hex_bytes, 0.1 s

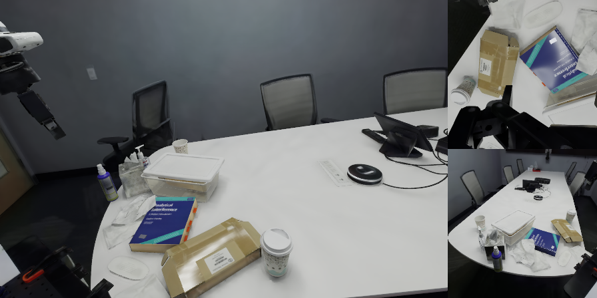R -396 166 474, 22 97 5, -65 10 76, 88. Camera 644, -5 46 89, 99 11 0

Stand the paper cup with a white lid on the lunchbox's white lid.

7847548B97DA817752000
